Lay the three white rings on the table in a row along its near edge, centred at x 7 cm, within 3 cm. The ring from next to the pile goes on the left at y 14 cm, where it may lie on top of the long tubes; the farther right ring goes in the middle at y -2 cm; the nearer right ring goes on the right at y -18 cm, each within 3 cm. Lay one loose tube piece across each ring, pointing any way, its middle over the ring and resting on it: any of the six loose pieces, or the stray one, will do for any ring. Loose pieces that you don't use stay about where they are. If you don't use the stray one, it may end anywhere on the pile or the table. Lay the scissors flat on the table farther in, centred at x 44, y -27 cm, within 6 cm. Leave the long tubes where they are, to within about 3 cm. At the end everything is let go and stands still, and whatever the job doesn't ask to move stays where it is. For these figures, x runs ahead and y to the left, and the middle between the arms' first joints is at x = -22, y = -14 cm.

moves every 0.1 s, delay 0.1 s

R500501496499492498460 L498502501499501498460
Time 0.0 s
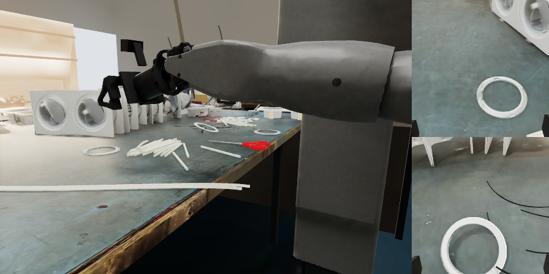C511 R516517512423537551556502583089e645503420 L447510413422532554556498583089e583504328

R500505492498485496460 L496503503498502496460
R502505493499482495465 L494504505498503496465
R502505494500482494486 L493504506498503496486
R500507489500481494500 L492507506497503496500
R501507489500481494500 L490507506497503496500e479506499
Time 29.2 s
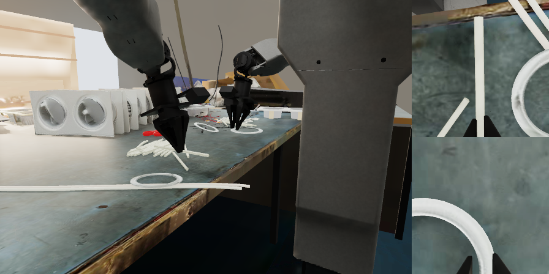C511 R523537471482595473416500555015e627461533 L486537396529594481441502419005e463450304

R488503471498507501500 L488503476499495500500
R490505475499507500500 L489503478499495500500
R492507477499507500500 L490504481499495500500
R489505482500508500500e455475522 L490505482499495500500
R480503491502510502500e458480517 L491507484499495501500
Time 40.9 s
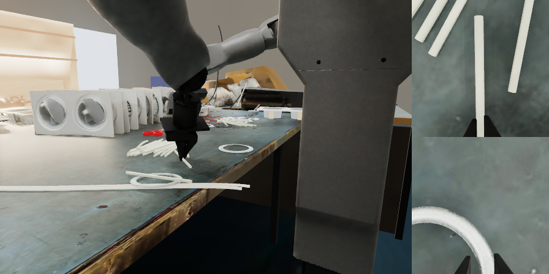C511 R488539509518594470414500449017e580453536 L485546417490594532595499532005e473460298

R499484502 L500479505
R501485503 L504482507
R500490503 L503489505e494496505
R500494502 L500495503e494496504
R500497502 L495496502
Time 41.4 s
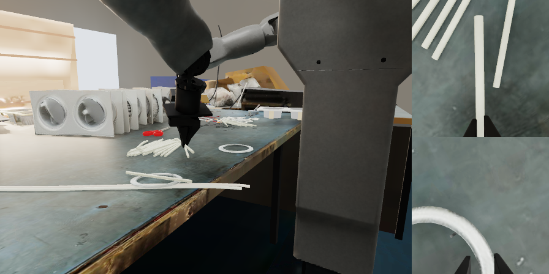C511 R487534509517594470414500449017e581451538 L486538418490594532595500532005e472458298

R501498501 L497497502
R501498502 L498498502
R501498502 L498498502
R500498501 L498499501
L498499501
hold
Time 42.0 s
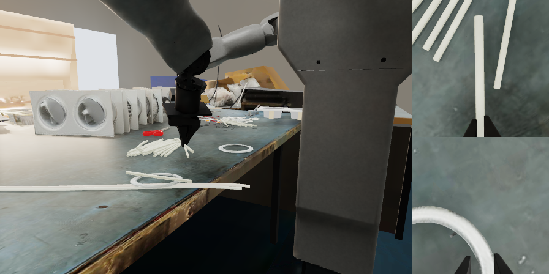C511 R487533509517594470414500449017e581450538 L486538418489594532595500532005e471458299

hold
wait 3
L510500507500508500500
L519500515500516500500
L527500522500518500500
L532500526500517499500e485507532
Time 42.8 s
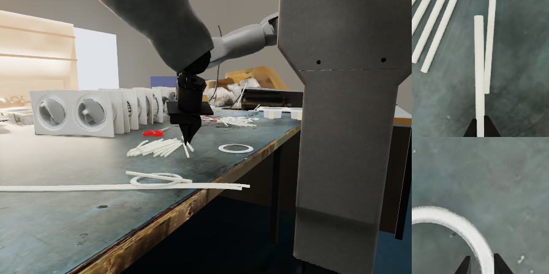C511 R487533509517594470414500449017e581450538 L488538420491594533597501523005e470458300

L526499522500513499500e484502529
L522498524501515500500
L522497527501518501500
L516499518501512501500
L519500515500513500500
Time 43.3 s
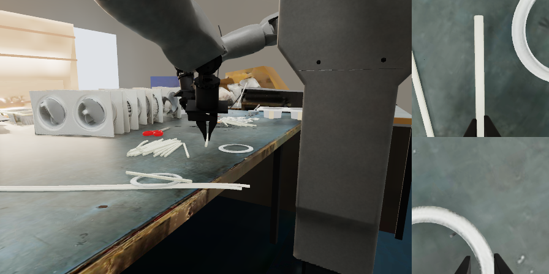C511 R487533509517594470414500449017e581450538 L501537431501594534600501495005e464461314

R500500500500500500504 L522501516500517499500
R500500500500500500490 L520501518499520500500
R500500500500500500504 L519497523501520501500
L516498520501520501500
L514501516501520500500
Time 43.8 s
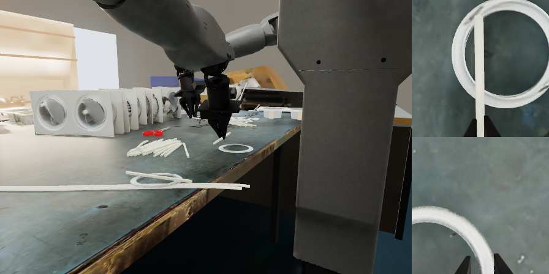C511 R487533509517594470414500449017e581450538 L513538439513594531593499462005e458459329

L511503515501519501500e490493529
L509502516501519502500e494497527
L512506511500519500500
L512508507499519499500
L503504507500512501500e501505511
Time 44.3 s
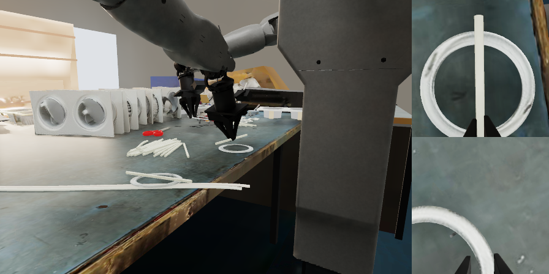C511 R487533509517594470414500449017e581450538 L520540444524594524574499433005e453455342

L500504507501509501500e504508505
L505510499499510499500
L505513497498510499500
L502508502500506500500e506511501
L500506504e510518493
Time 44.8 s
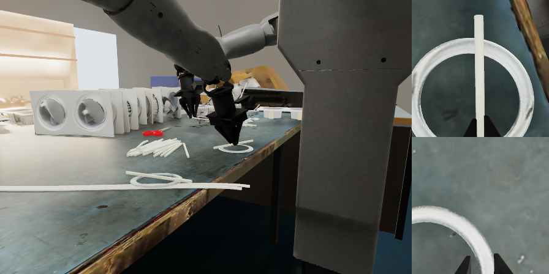C511 R487533509517594470414500449017e581450538 L520543446527594520560499420005e453456347

L503511498
L506513491497500499500
L501507495e507511492
L500502498e506509493
L501503497
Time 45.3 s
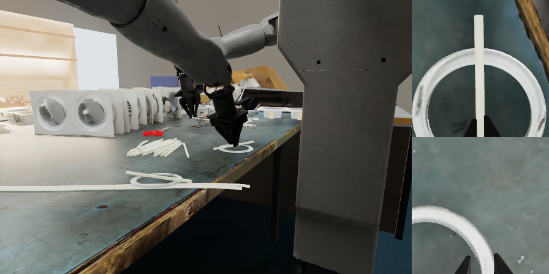C511 R487533509517594470414500449017e581450538 L521545447527594520559500419005e456461346

L502505493
L500502496
L499501498
hold
hold
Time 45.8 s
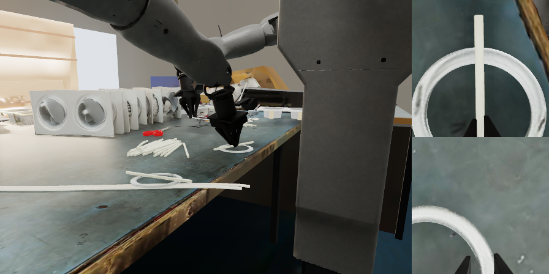C511 R487533509517594470414500449017e581450538 L521545447527594521559501419005e456462345

hold
hold
R500500495500502500500 L500494500500500500535
R500500490 L500488500500500500535
R501501481499503500500 L498476498501500500523e503503486
R501501474500503500500 L496464497501500500505e503501481
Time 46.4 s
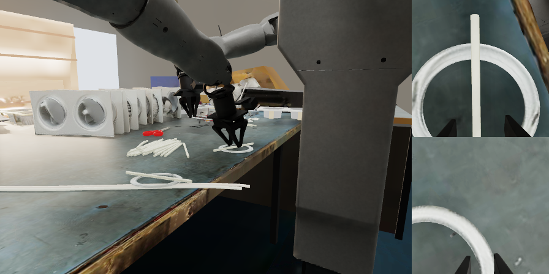C511 R487532507517594470413500452017e581450538 L521543446527594519559499419037e456461343

R501501479 L498477496
R501502478499501500500 L495488482
R501502474 L485487477
R501503468500501500500 L478482472e503489459
R500502475 L482488484e507499470
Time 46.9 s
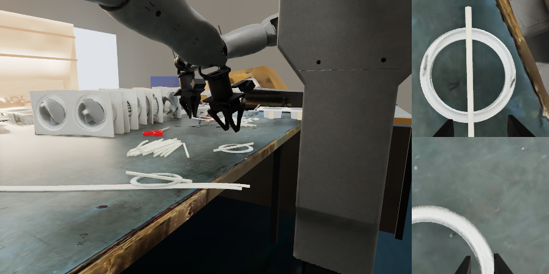C511 R488532497516594470410501456017e581452537 L516532440528594520559500419039e456459334

R499502475499500500500 L487497482
R500502472500502500500 L489502473
R501503466 L481497470
R501502473 L480498477e509494468
R501502473499500501500 L480498479e511496470
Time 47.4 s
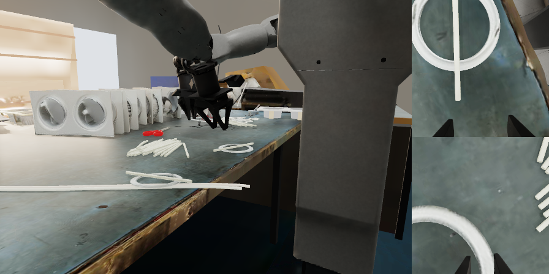C511 R488532484515594469409501458017e579454535 L507530429527594520560500420039e458454318

R500502471 L485499475
R501503467500502500500 L484500467
R501502474e496512492 L483499477
R500502472e495513491 L482498478
R502503470500501500500 L481497476e511489473
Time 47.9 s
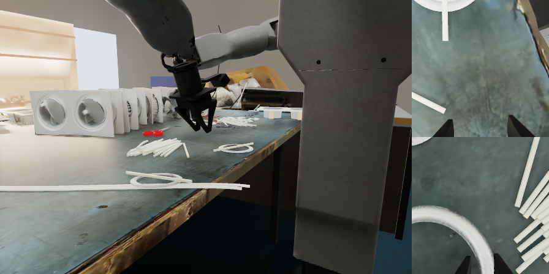C511 R488532472513594468408500460017e577457533 L498529417527594520560500420039e463448304

R502503466 L478497471e514486469
R501501473 L483501476
R500502473499500500500 L486501476
R500502471500502500500 L482499476
R501502466 L478497471
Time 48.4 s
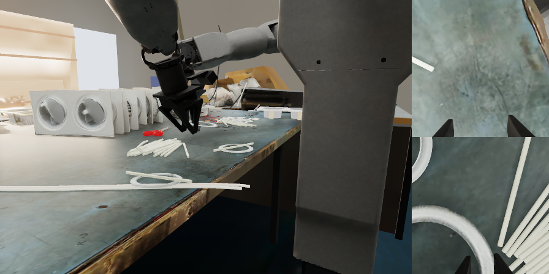C511 R488532460513594468407501463017e574461530 L490528407528594521559500419039e467442293

R501501472499500501500 L481499477
R501501471499501501500 L481499479
R501502468 L480498477
R501502467500501500500 L480497476
R501501461499501500500 L475497472
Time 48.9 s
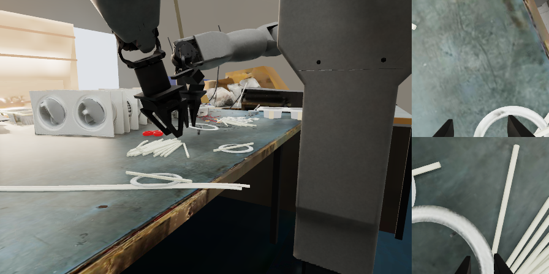C511 R488532449512594468406501466017e570464526 L483528397528594521559500419039e471436285

R501501459499502501500e489517482 L475497472
R501502472e494514486 L483497482
R503503472499500500500 L485498483
R501502471500502500500 L484497482
R499500469500503500500 L482497480
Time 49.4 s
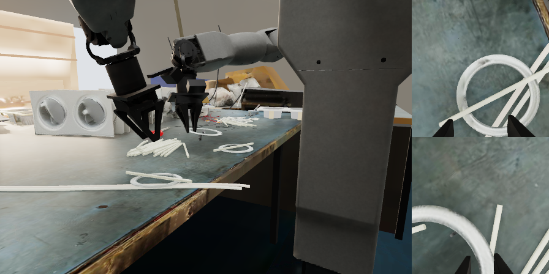C511 R490533432512594467405501470017e566470519 L472527383528594520559500420039e476428277

R500499466499502501500 L480497478
R501501469500502501500 L482497480
R501502474500502500500 L485497484
R501503476500502500500 L486497486
R500504477500502501500 L486498487
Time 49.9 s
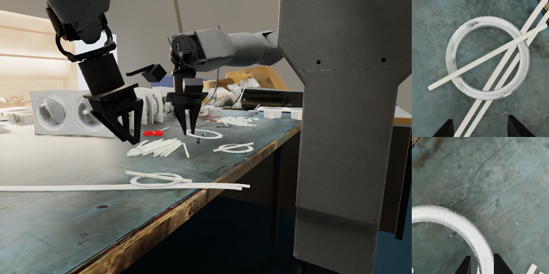C511 R489532420509594467403501475017e561474514 L465526374528594520559500420039e480423272

R501505479500502501500 L487498487
R502506481499503500500 L488498488
R501508484499503500500 L489497489
R501509485500503500500 L489497489
R500510488 L493498494
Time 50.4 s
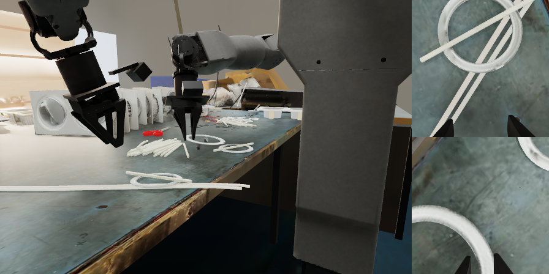C511 R490534412508594466402501480017e560477509 L460526367527594520559500420039e482421270

R500511490500502501500 L497498499
R500508494e504509492 L499498502
R501508496500502500500 L500498502
R501509497 L500498503
R500509497 L500499503
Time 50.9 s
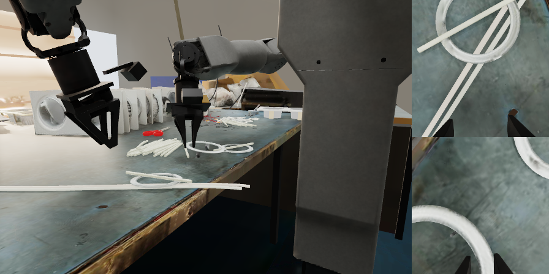C511 R490538409506594466402500483017e561480506 L458526366527594520560500420039e483420270

R499508498 L499499502
R499508497
R499508497
R500506497
R500503498
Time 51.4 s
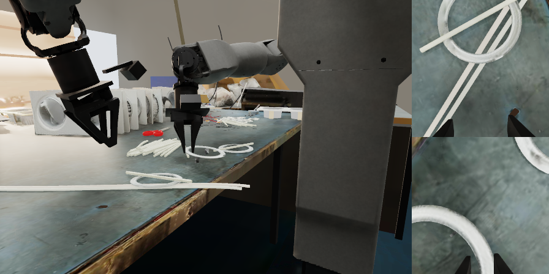C511 R489541409506594466401501484017e562482505 L458526366527594520560500420039e483420270

R500502497
R500501498
R500501498
hold
hold
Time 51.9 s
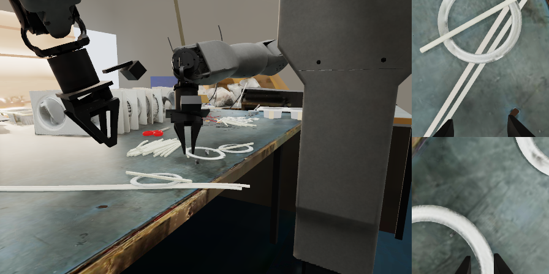C511 R489541409506594466401500484017e562482505 L458526366527594520560500420039e483420270

hold
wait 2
R500494500500501500520
R500488500500500500520
R499479509500500500514
R498470517
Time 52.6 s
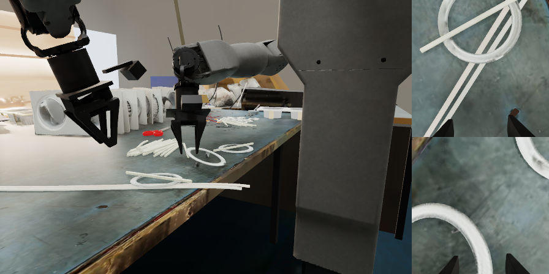C511 R490541408506594466401500484034e562482505 L458526366527594520560500420039e483420270

R494475531
R494487541
R498497530
R499501528
R499501528
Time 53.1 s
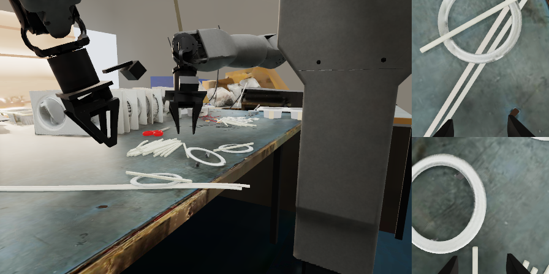C511 R487531420504594466401499484035e564476513 L458526366527594520560500420039e483420270

R498500530
R497501534
R497501531
R498500527
R498500523
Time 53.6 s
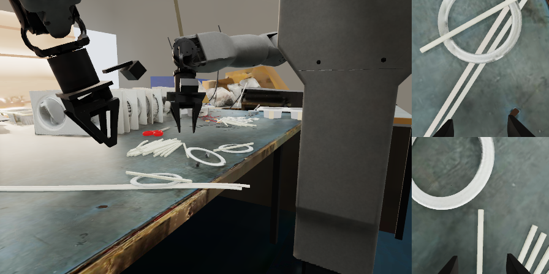C511 R487532431505594466401499483035e568474517 L458526366527594520560500420039e483420270

R498499521e508498505
R499499515
R499500512
R501503511
R501502512
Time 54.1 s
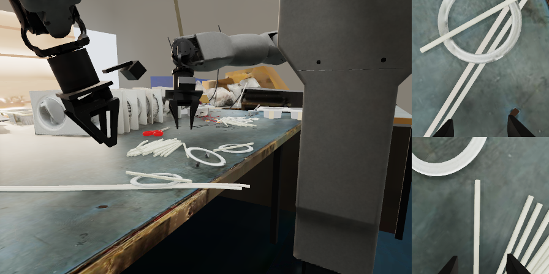C511 R485531439504594465401498483035e571472520 L458526366527594520560500420039e483420270

R501501510
R501500509
R501499509
R501500511
R500500512
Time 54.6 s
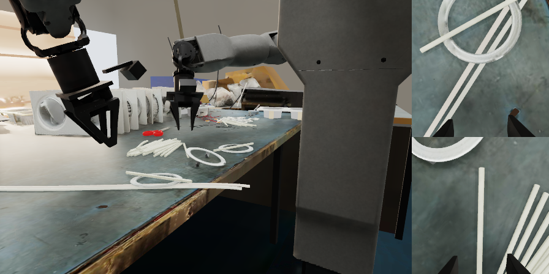C511 R485533441505594466401499483035e572472521 L458526366527594520560500420039e483420270

R500500509
R501499505
R501498502
R501498502
R501498502
R500499502
R500499503
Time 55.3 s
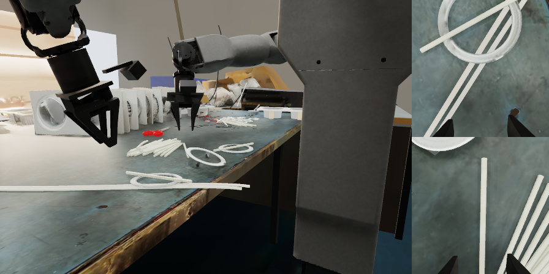C511 R485533444505594466401500483035e573471522 L458526366527594520560500420039e483420270

hold
hold
hold
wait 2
R501509494500500500496
R502518488
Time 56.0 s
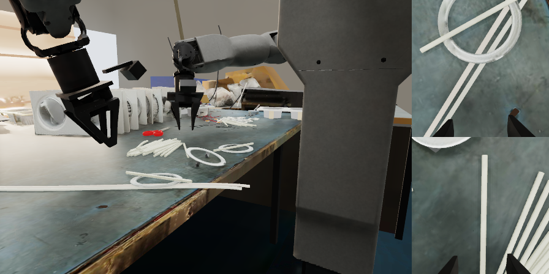C511 R485533445506594466401500484035e573471522 L458526366527594520560500420039e483420270

R501515489
R504516487500500499500
R502516489
R500512491
R501512493
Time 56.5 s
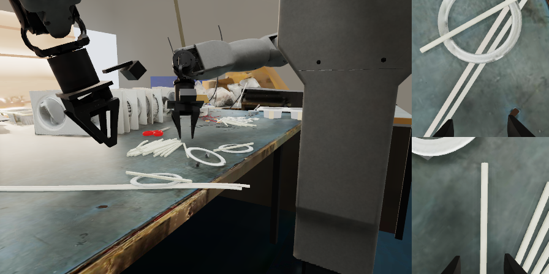C511 R486539441506594466401500484032e572474519 L458526366527594520560500420039e483420270

R501512493
R500511494500501500500
R501510494
R500510495
R500510495
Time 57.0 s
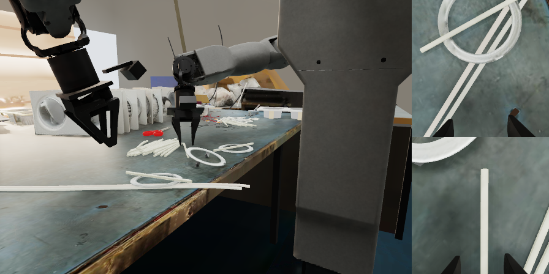C511 R486543440506594466401501485032e572476517 L458526366527594520560500420039e483420270

R500508495
R501506496
R500506497
R500505498
R500503497
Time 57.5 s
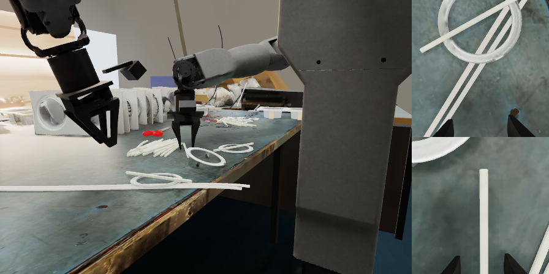C511 R486546439506594466401501486032e572477517 L458526366527594520560500420039e483420270

R500502497
R500502496
R500502498
hold
hold
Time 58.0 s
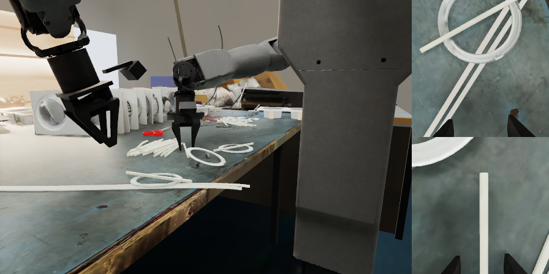C511 R486547439506594466401501485032e572477516 L458526366527594520560500420039e483420270

hold
hold
R500500500500500501474
R500500500500500500474
R501500500500500500488
hold
